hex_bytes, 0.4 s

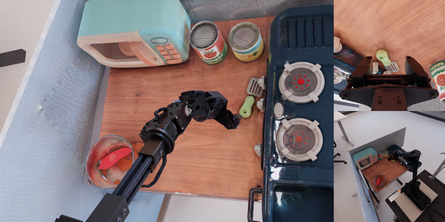R -145 684 225, 28 92 27, -68 0 73, 55. Camera 740, -35 88 31, 93 37 0

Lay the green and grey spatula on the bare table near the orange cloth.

7FF7F2813800800800000
